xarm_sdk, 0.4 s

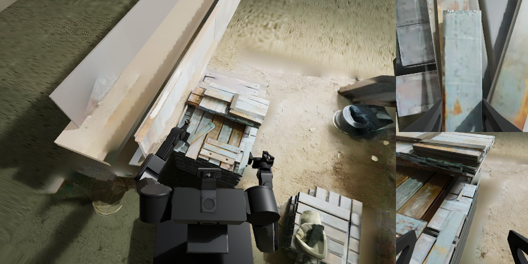R 378 -324 109, 94 -1 -35, -1 -100 -1, 99. L 532 137 31, 39 -22 -90, -48 -88 1, 42. Camera -163 41 1288, 50 1 -86, 2 -100 1
right.set_servo_cartesian([377.6, -324.5, 109.1, -179.0, -69.2, -1.5])
right.set_gripper_position(843)
left.set_servo_cartesian([531.7, 137.4, 31.1, 179.6, -26.2, -28.4])
left.set_gripper_position(354)

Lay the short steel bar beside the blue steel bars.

right.set_servo_cartesian([377.8, -324.3, 109.2, -179.0, -69.3, -1.5])
left.set_servo_cartesian([538.7, 136.5, 44.2, 179.9, -27.8, -28.5])
left.set_gripper_position(227)
